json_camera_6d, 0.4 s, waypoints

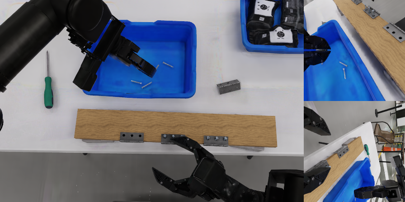R 28 135 749, -70 -29 65, 54 -81 22, 80. L -3 -80 822, 54 33 78, -67 -40 63, 3. Camera 854, -5 -30 -95
{"right": {"position": [0.028, 0.135, 0.749], "rotation": [-0.466, -0.505, -0.727, 0.540, -0.813, 0.218], "gripper": 0.080}, "left": {"position": [-0.003, -0.080, 0.822], "rotation": [-0.518, 0.855, -0.002, -0.665, -0.402, 0.629], "gripper": 0.003}}

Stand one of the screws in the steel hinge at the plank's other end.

{"right": {"position": [0.028, 0.135, 0.749], "rotation": [-0.465, -0.505, -0.727, 0.540, -0.813, 0.219], "gripper": 0.080}, "left": {"position": [-0.015, -0.068, 0.800], "rotation": [-0.189, 0.969, -0.159, -0.635, 0.003, 0.772], "gripper": 0.000}}
